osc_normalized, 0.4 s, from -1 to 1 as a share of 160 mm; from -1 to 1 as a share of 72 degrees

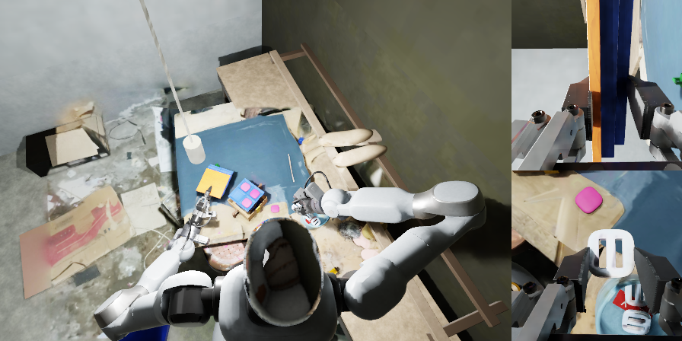R 404 -136 155, 33 32 -89, 71 -70 2, 37. L 506 247 147, 93 -37 5, 4 -2 -100, 27. Camera -86 40 1342, 50 0 -87, -3 -100 -2

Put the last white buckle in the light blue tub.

[-0.080, -0.251, -0.054, -0.003, 0.017, -0.002, 1.00, 0.000, 0.000, 0.000, 0.000, 0.000, 0.000, 1.00]
